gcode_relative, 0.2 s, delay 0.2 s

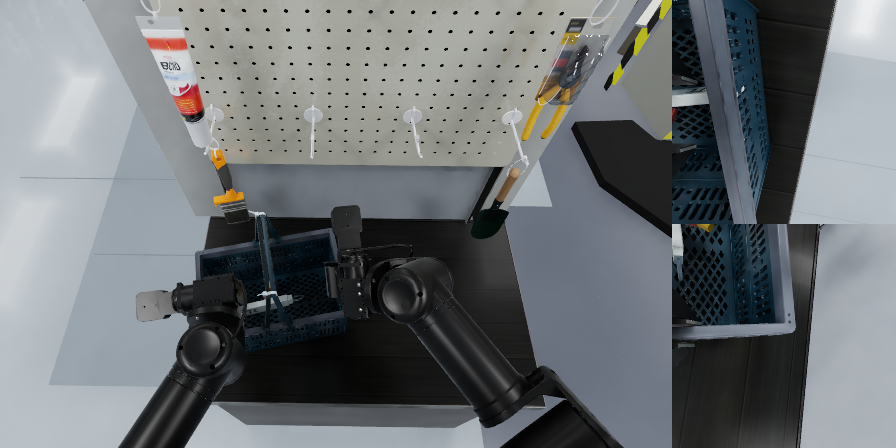R 531 -21 149, 51 10 -85, 19 -98 0, 10. L 483 202 117, 35 5 -94, 92 17 35, 45. Camera 155 -6 950, 52 -1 -86, -2 -100 0

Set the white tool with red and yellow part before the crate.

T1 G91 G1 X-0.2 Y-1.6 Z-0.7 A0.0 B0.2 C-0.3 S0.0
T2 G91 G1 X0.9 Y0.1 Z-3.4 A0.0 B0.0 C0.0 S45.0
